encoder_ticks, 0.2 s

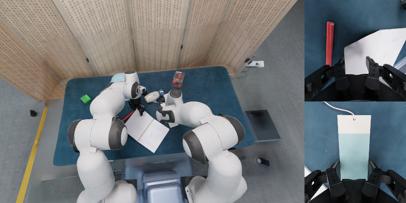R joints 25 25 -8 -131 9 156 -53, 505 -105 14, -1 0 -100, 30 -95 0, 62. L joints 4 31 -16 -108 -2 113 -17, 503 128 73, -45 -8 -89, -53 -78 34, 45. Camera 76 56 1165, 42 -3 -91, -5 -100 1
2333,2337,1956,558,2150,3818,1448,62,2098,2403,1870,816,2028,3331,1855,45

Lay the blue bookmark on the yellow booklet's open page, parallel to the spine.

2335,2329,1952,562,2146,3805,1452,21,2098,2402,1870,816,2028,3331,1854,45
